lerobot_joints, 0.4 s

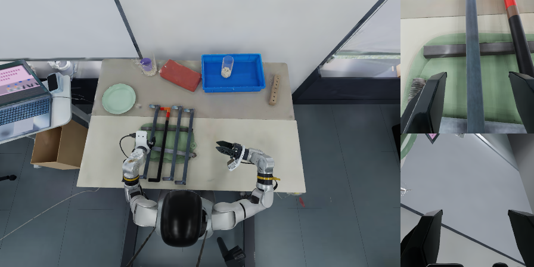R joints -31 -64 2 9 -85 -65 -55, 278 -121 231, 25 97 6, -58 10 81, 55. L joints -21 31 17 -24 -45 82 11, 344 219 92, 78 -4 -62, -5 -100 0, 51. Camera 74 -50 1030, 30 1 -95, 5 -100 0
{"right_j1.pos": -30.8, "right_j2.pos": -64.4, "right_j3.pos": 2.1, "right_j4.pos": 9.4, "right_j5.pos": -85.5, "right_j6.pos": -65.1, "right_j7.pos": -54.6, "right_grip.pos": 68, "left_j1.pos": -21.4, "left_j2.pos": 30.7, "left_j3.pos": 17.3, "left_j4.pos": -23.7, "left_j5.pos": -45.1, "left_j6.pos": 81.7, "left_j7.pos": 11.3, "left_grip.pos": 62}

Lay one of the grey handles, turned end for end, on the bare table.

{"right_j1.pos": -30.8, "right_j2.pos": -64.4, "right_j3.pos": 2.1, "right_j4.pos": 9.4, "right_j5.pos": -85.5, "right_j6.pos": -65.1, "right_j7.pos": -54.6, "right_grip.pos": 67, "left_j1.pos": -25.5, "left_j2.pos": 31.5, "left_j3.pos": 10.5, "left_j4.pos": -10.2, "left_j5.pos": -42.8, "left_j6.pos": 82.5, "left_j7.pos": 10.6, "left_grip.pos": 61}
